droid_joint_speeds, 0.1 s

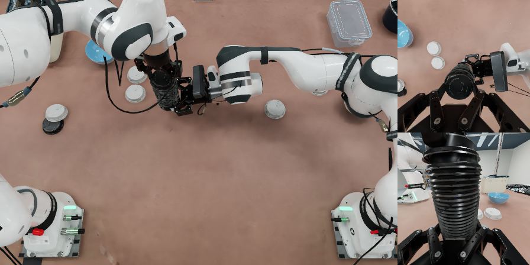R joints -6 95 79 -99 56 186 -151, 409 151 80, -1 97 -26, 100 1 -1, 84. L joints -43 6 -2 -120 0 124 -32, 406 146 224, 0 0 -100, -20 -98 0, 74. Camera -97 15 1034, 36 1 -93, 0 -100 -1

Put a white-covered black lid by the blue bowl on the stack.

[0.00, 0.00, 0.00, 0.00, 0.00, 0.00, 0.00, 0.18, 0.00, -0.01, 0.00, 0.00, 0.00, -0.01, 0.00, 0.62]
